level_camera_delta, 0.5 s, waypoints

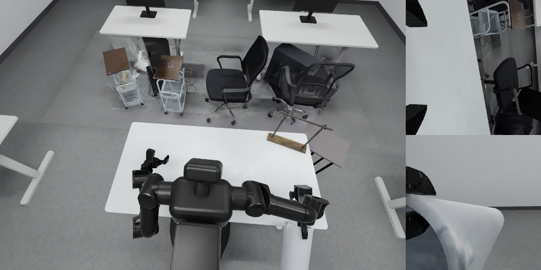R 634 1306 40, 2 29 -96, 5 96 29, 21. L -291 1284 588, 28 56 78, 94 1 -34, 105. Camera 1488, 1 86 50, 100 -1 0

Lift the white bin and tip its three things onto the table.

R530475568477460500479
